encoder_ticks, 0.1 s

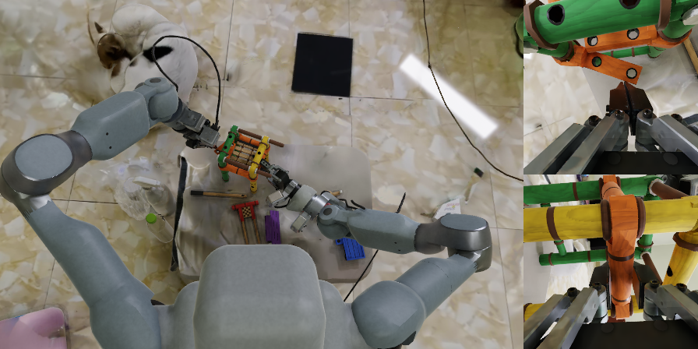R joints -9 40 -77 99 -27 -13 41, 483 6 125, 66 75 5, -2 -5 100, 20. L joints -51 -55 110 -83 -44 -8 50, 524 127 122, 0 -37 -93, -87 46 -18, 2. Camera -4 -2 1285, 35 -1 -94, -1 -100 0
1946,2505,1173,3180,1737,1901,2514,20,1467,1422,3296,1108,1551,1953,2619,2

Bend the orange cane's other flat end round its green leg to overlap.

1946,2505,1173,3180,1737,1901,2514,8,1460,1424,3295,1086,1551,1965,2611,2
